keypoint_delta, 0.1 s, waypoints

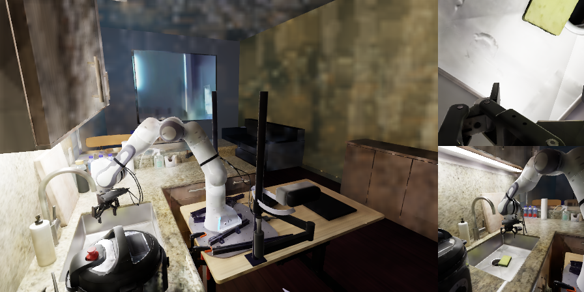R -625 691 1089, 5 100 -6, -49 -3 -87, 86. Camera 834, 0 24 97, 100 0 0

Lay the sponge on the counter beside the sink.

R559573424544495464473501513
